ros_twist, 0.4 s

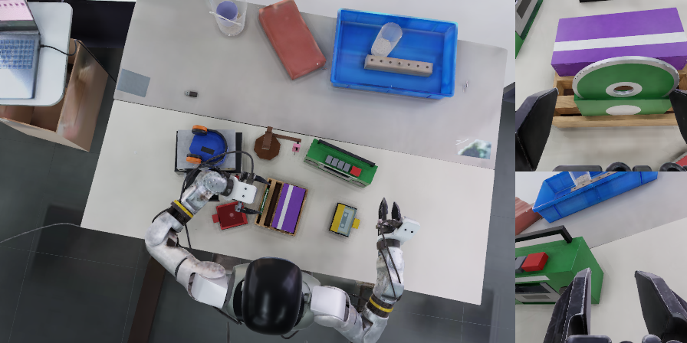R 267 -296 118, 94 1 -35, -12 -93 -34, 30. L 239 46 77, -7 -84 -54, -98 15 -11, 77. Camera 106 41 1333, 16 2 -99, 14 -99 0

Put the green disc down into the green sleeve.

right_twist: {linear: {x: 0.000, y: 0.000, z: 0.000}, angular: {x: 0.00, y: 0.00, z: 0.00}}
right_gripper: {position: 0.031}
left_twist: {linear: {x: 0.001, y: 0.046, z: 0.031}, angular: {x: 0.01, y: 0.01, z: 0.02}}
left_gripper: {position: 0.077}
